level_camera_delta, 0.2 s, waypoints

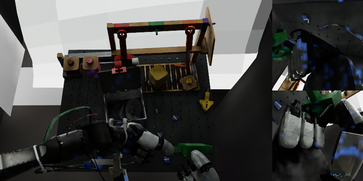R 141 707 152, 28 -30 91, 12 -93 -34, 2, tips 52 92 70, 52 65 74, 28 80 14, 41 79 -2, 54 79 -14. L 70 738 173, 99 3 16, -9 94 33, 37, tips 39 -105 75, 39 -42 77, 23 -73 15, 37 -72 0, 53 -72 -12. Camera 851, -2 90 43, 100 2 0

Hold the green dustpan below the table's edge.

R500500500500501500498t500500500i500500500 L500500500500500501463t501508498i500493498
